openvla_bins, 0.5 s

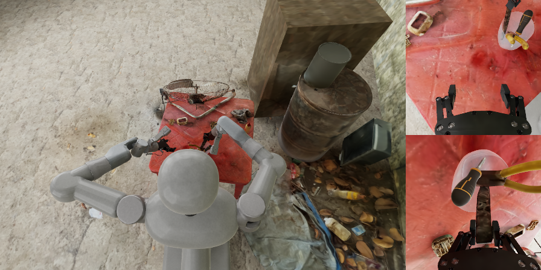R 27 26 1383, -37 32 87, -93 -19 -32, 24. L -204 62 1285, 49 -3 87, 69 63 -36, 69. Camera 1324, 0 -50 -87

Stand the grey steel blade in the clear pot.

128 128 128 128 128 127 127 128 128 128 128 128 128 254
